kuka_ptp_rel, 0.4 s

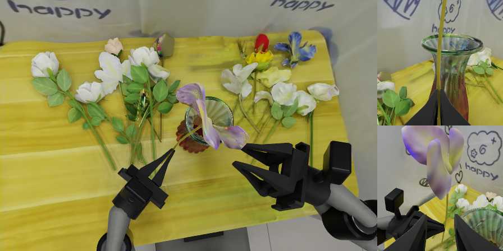R joints 8 40 -24 -145 42 25 -12, 401 53 304, 50 86 -3, 82 -49 -29, 30. L joints 36 14 21 -135 13 12 -61, 422 161 189, 68 -73 -5, -73 -69 3, 2. Camera 409 187 658, 14 -15 -98, -13 -98 13

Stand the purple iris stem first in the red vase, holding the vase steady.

R: PTP_REL {A1 -2.46, A2 2.63, A3 -2.12, A4 0.97, A5 2.01, A6 -3.05, A7 1.76}
R: GRIP(29.9)
L: PTP_REL {A1 0.74, A2 0.25, A3 0.28, A4 0.05, A5 1.14, A6 -2.68, A7 -1.82}
L: GRIP(0.0)
